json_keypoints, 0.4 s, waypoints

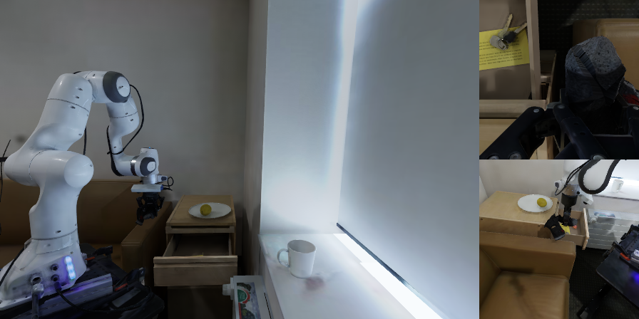R 457 229 279, 0 0 -100, -64 77 0, 46. Camera -200 -848 732, 79 60 -13, 61 -79 2
{"arm": {"points": [457.2, 229.3, 398.7, 478.0, 203.9, 278.7, 435.6, 254.5, 278.8]}}

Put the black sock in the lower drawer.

{"arm": {"points": [515.1, 110.9, 392.2, 523.7, 104.6, 272.1, 504.9, 116.6, 272.2]}}
